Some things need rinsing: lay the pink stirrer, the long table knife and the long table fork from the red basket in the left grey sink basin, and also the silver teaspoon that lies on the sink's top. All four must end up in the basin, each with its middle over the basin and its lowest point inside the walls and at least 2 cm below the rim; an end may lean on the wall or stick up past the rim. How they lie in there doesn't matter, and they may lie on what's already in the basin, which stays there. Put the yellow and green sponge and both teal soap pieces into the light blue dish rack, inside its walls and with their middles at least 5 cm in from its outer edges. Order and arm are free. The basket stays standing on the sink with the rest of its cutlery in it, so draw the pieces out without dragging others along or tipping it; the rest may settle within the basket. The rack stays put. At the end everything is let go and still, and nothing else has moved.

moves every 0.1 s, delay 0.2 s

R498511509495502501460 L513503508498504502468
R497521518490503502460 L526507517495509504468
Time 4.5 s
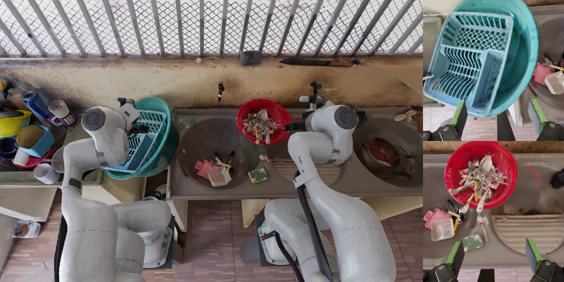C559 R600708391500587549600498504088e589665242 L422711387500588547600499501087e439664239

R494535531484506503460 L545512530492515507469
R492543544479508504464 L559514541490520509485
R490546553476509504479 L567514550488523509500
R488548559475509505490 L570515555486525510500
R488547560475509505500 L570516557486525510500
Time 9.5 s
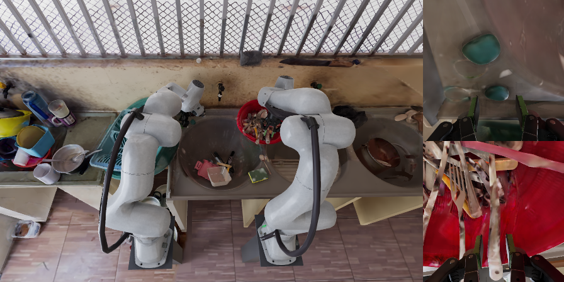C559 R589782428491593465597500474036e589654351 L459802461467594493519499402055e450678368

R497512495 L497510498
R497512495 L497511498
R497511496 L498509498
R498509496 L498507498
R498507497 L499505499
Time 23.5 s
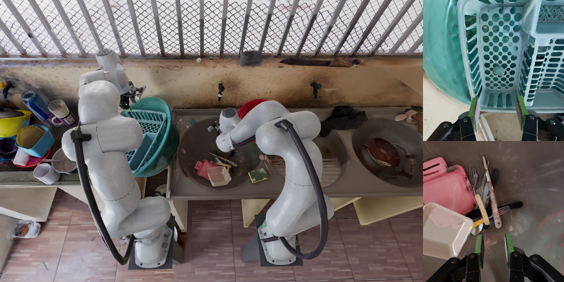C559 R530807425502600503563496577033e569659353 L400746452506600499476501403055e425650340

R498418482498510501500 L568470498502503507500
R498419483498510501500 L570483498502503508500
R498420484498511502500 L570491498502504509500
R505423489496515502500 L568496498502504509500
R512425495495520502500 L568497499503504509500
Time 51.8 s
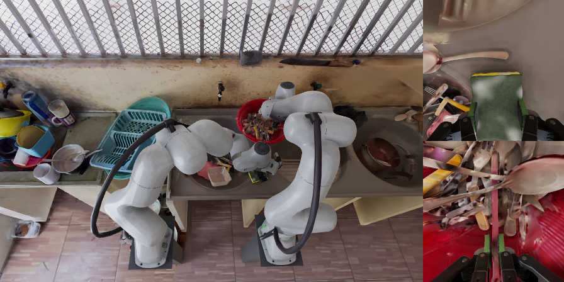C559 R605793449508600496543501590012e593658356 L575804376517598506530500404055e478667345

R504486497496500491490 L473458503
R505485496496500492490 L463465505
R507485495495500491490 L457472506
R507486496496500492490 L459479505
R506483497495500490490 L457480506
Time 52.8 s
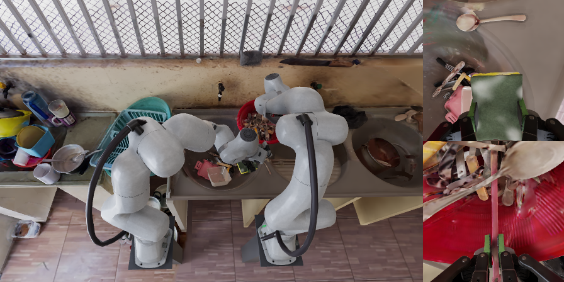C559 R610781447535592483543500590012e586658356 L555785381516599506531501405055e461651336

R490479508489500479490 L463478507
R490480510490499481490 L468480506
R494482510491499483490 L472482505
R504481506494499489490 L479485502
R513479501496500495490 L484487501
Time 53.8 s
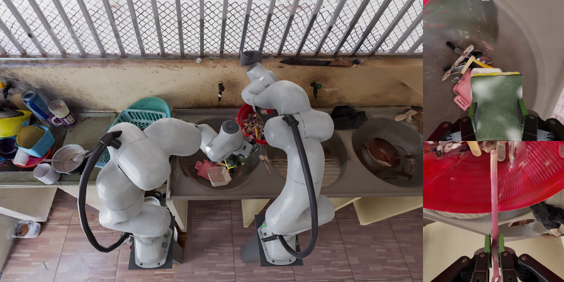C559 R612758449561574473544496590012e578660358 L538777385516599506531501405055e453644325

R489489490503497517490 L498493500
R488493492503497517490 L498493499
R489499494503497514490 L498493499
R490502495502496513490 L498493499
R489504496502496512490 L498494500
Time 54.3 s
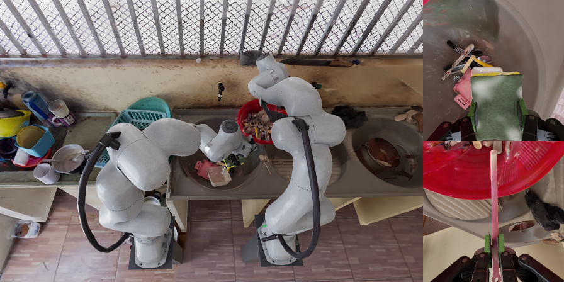C559 R612747448553582476545497589012e582654351 L537777385516599506531501405055e453643324

R489504496502496512490 L498495500
R489502496503496512490 L499498500
R489501496503496513490
R489502496502496512490
R490504496502496510490
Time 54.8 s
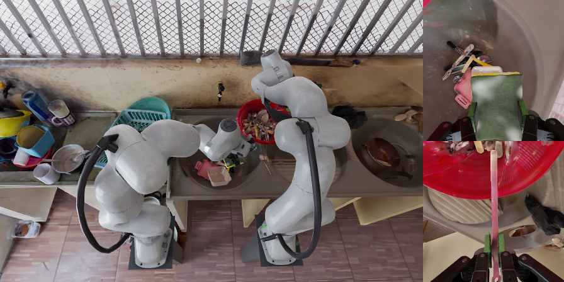C559 R612745448547585478545497589012e583652348 L536775385517598505530500405055e452643322

R490507497501496508490
R490510497501496507490
R490511497500496507490
R490510498500497507490
R493508497500497506490
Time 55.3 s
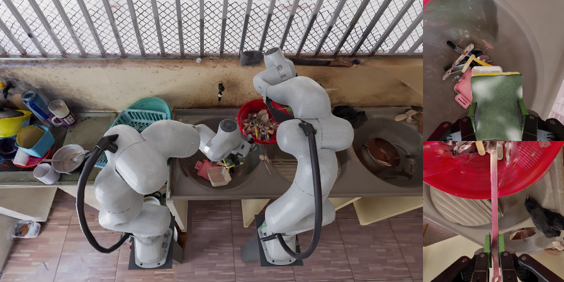C559 R611743447544587480545498589012e584650346 L536775385516598505530500404055e452643322

R496504498501498504490
R498501498
hold
hold
hold
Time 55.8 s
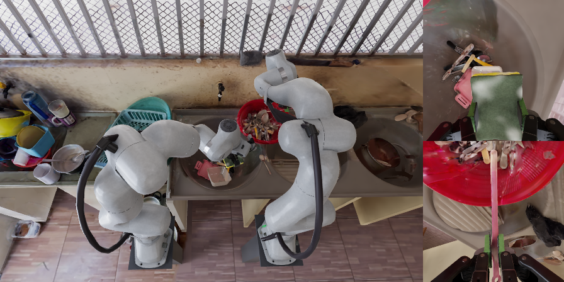C559 R610745446540590481542500591012e585650344 L536775385516598505530500404055e452643322

hold
R500501502
R501501502
R501501502
R501501502
R501501502
R501501502 L489492505499501499490
R501501502 L477483509499502499490
R501501502 L457470516500503499490
R501501502 L441458519502504500490
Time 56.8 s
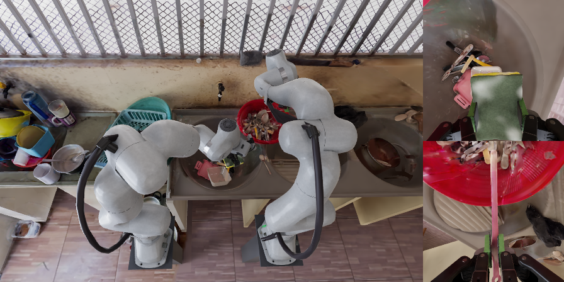C559 R609745446539590482542500591012e585649344 L536775385518598504529498404055e452642320

R501501502 L429449519504504501490
R500500502 L423445517505504502490
R501500502 L422445515505504502490
R501499502 L424446513504504502490
R486500496501501502490 L426449512504505501490
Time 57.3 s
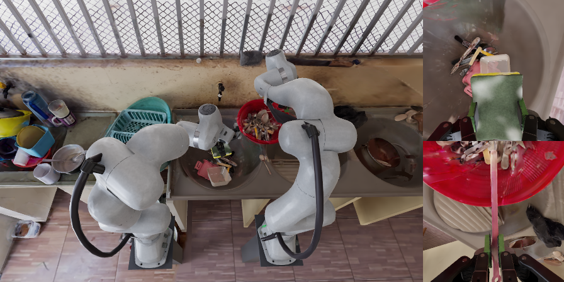C559 R609746446539590481542500591012e585649344 L518762394522597501524495403055e448639308

R471501491502501503490 L427451512503505500490
R449502482504502506490 L427454511502505500490
R432503474506502507490 L427457510501504499490
R422502465507502508490 L427460510501505499490
R420501458507502508490 L426462510501505499490
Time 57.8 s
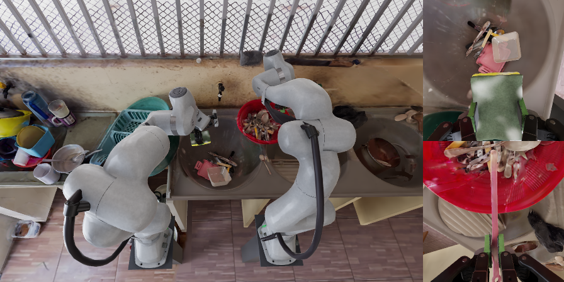C559 R602747446535592483543501590012e584649343 L491745401523597502517498401055e444639293

R422500455508503509490 L424467510501506500490
R424500454508503509490 L421470509500506501490
R426502455508503509490 L419475507500507501490
R427502455507503509490 L418479506500507501490
R428507457507504509490 L417484505500507501490
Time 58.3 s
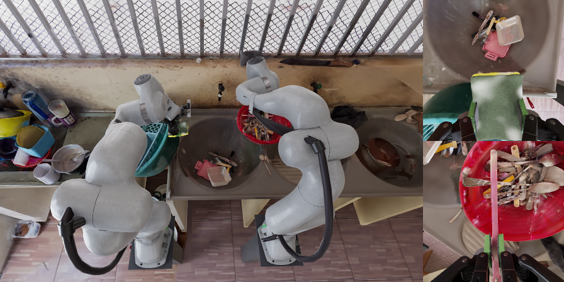C559 R571749436524597489544499590012e581644333 L464734405528596502510499401055e440639289

R428511458508504509490 L417489504499507501490
R432522461508504509490 L418494504499507501490
R435531463508503509490 L418498505498508500490
R446546467507503508490 L418501507497508500490
R455556472506503507490 L417502507496508500490
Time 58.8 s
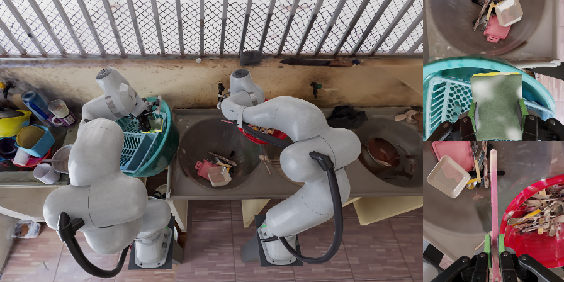C559 R543753424511599497547497588012e579641325 L434729406531595502501502400055e437638290

R469568479505503506490 L416505508496508501490
R478576486503503506490 L416507508496508501490
R488582493502503505490 L419518507496507501490
R494585497501503504490 L423528506496507501490
R499585500501502503490 L435545504496506501490
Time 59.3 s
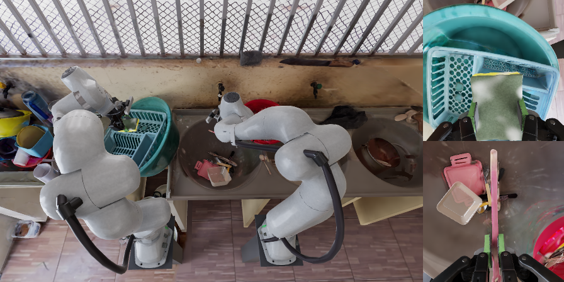C559 R528775418501600505549495587012e575644329 L405730408534594500492503400055e431638301

R503584503502502502490 L447558503495505501490
R504583504 L464569503496503501490
R504582505502501501490 L477575504497502501490
R501581506502500501490 L488577503
R498581508502500502490 L495578500
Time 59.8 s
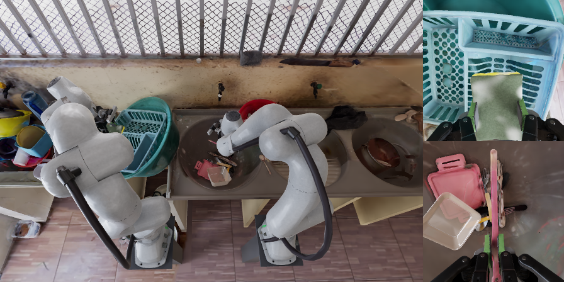C559 R529806419496600507551496586012e568656349 L385748408535594496486501401055e424641317

R497581509502500502490 L498576498
R497581509503500502490 L499573497
R497573508 L500563498
R497566507 L500553498
R496553506 L500542499
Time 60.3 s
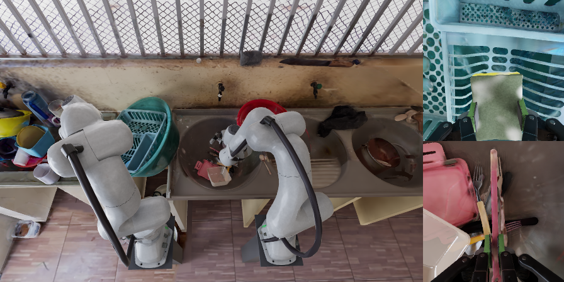C559 R531836421492599509552496585012e563676366 L383776409535594495485500401055e420647332

R495543506 L500535499
R494525504 L500522499
R494512502 L500512499
R494503500 L500504499
R494503496
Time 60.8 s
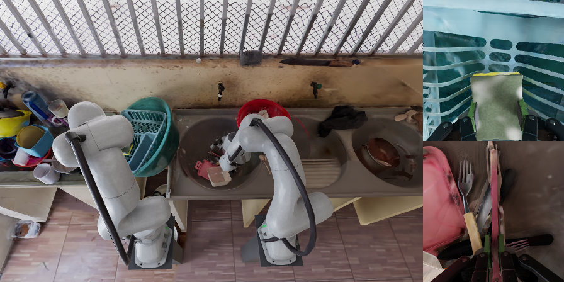C559 R531854424492599510553496585012e560692374 L383792408534594494485500401055e417652341

R495503495
R496503494
R496503494
R497503495
R498503496
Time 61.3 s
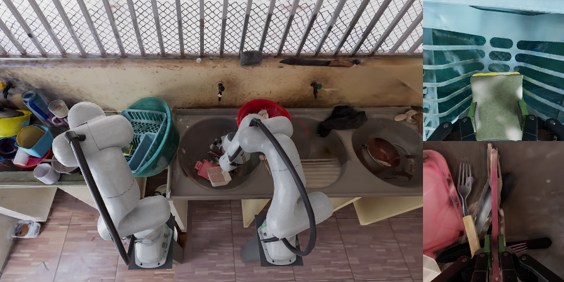C559 R530854425492599511552495585012e559693374 L383792408535594495485500401055e416652341

R499502496
R500502497
R501502497
R501502497
R501502498
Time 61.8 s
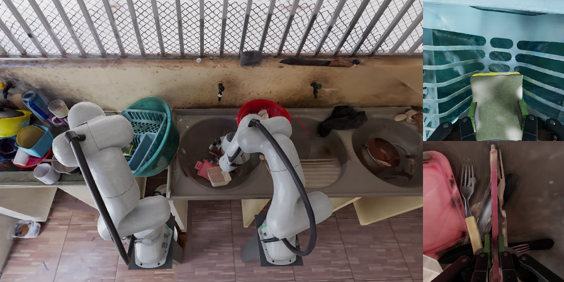C559 R530854424492599511552495585012e558693374 L383792408535594495485500401055e416652341

R501502498
R501502498
R501502498
R501502498
R501502498
R501502498
R501502498499500500517 L500499499500500500521
R501502498499500500517 L500499499500500500521
R501501498499500500517 L500499499500500500521
R501501498499500500509 L500499499500500500514
R502484497499503500500 L499485501
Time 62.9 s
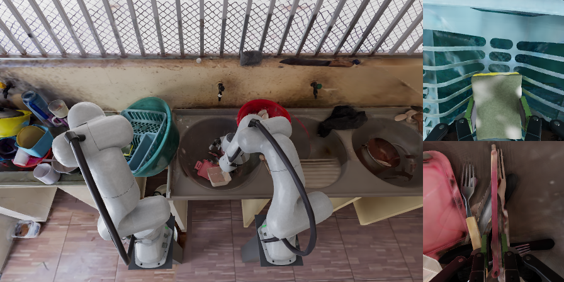C559 R529854424492599511551495586024e558693374 L383792408535594495485500401068e417652341

R503469493499505500500 L498472503
R504445488498507499500 L497454504
R504423483497509499500 L496440504
R504403480496510499500 L494434504
R504392477496511499500 L492434504497499501500
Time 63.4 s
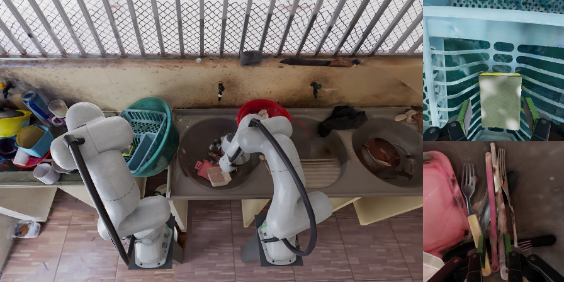C559 R530852423493599510555495583028e559689372 L383785410535594497485502401076e418649337

R505390473496511499500 L492441503497499502500
R507392470496512499500 L491447503496499502500
R510397467496512499500 L491454503496499502500
R512402466496513499500 L491458504496499501500
R520409460496515500500 L491464504496499501500
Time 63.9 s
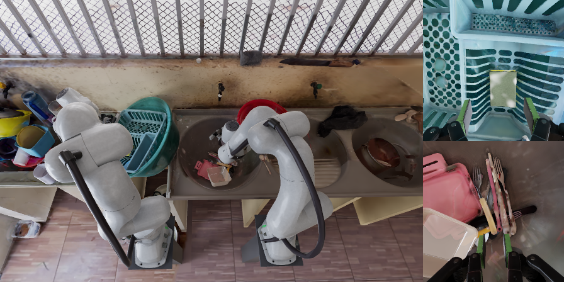C559 R530821419497600507565497576028e564665358 L383762412535594498484504401076e421644326

R528415455496516500500 L491469503496499502500
R540428447496518500500 L491475502496499502500
R549440442496519500500 L491479501496499502500
R557455439496520500500 L492484500495499502500
R562467438496520500500 L491486500495499502500
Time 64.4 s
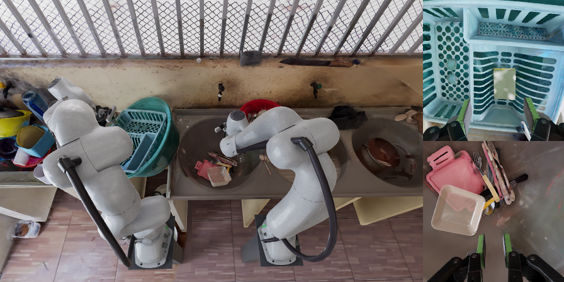C559 R538795408501600501578499562028e573647336 L382749413536593498484504401076e422642322

R564476440496519500500 L492489500496499502500
R564481442497519500500 L492491500496499502500
R565487449497518501500 L492493500496498502500
R566492455498517501500 L492494499496498502500
R566498467499514501500 L492495499496499502500
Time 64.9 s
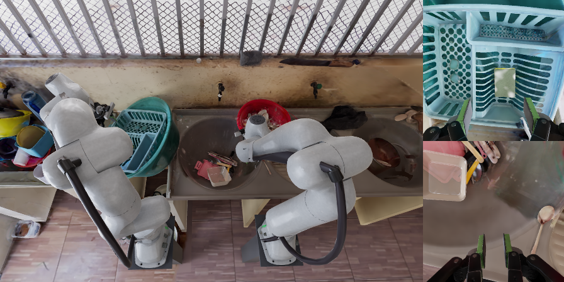C559 R561788390504600493591499542028e583639317 L382745414535593498484504401076e423642322

R566504476499511501500 L492495499496499502500
R556505486500507501500 L492496499496499502500
R546506493501504501500 L493497499496499502500
R527503498 L493497498496499502500
R513501500503498501500 L493497498496499502500
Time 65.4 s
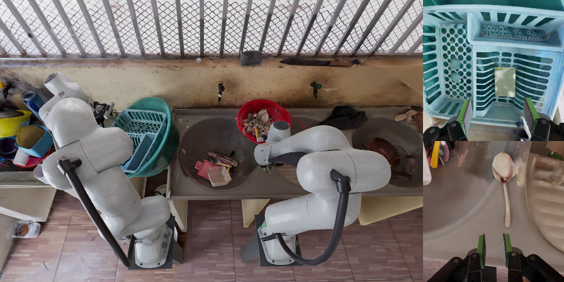C559 R586790380503599487597500524028e589638311 L382744414535593498484504401076e423642321

R504499501503497501500 L494498500496499501500
R501498501503496501500 L495499501497499501500
R501497501503497501500 L497502502
R501497501503497501500 L498504503
R501497500502497501500 L499505504
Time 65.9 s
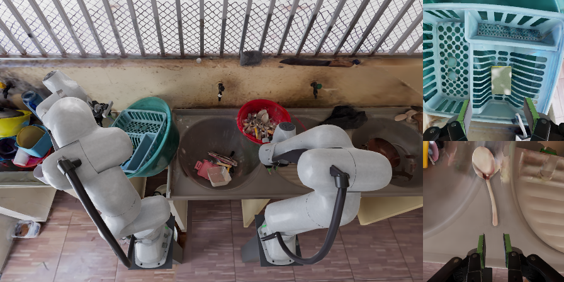C559 R590792380503599487598499522028e590638312 L381742413534594495485501401076e422642322

R501497499 L500505503
R501496499 L500504503
R501496499 L500502502
R500496499
R499496499
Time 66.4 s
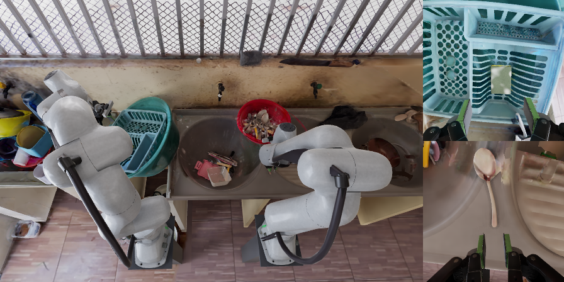C559 R591792380503599489597500524028e590638312 L380744413534594494485499401076e422643323

R499497499 L501498499
R499498499 L501498499
L501499499
L501499499
L501499499
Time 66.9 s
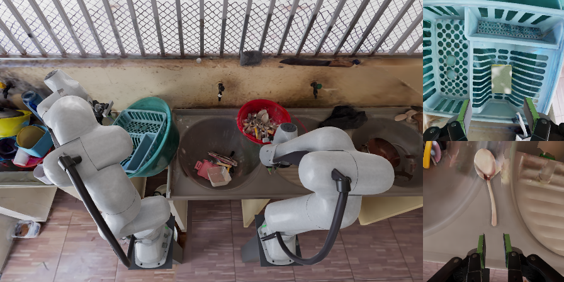C559 R591791380503599490597500524028e590638310 L380744414534594494485499401076e422643324

L502499499
L502499499
R500512500502501501500 L501499499
R500521500504501501500 L501499499
R501524500504501501500 L501499499
R501528500503501501500 L501499499
R502528501503501501500 L501499499
R502526503502501501500 L501499499
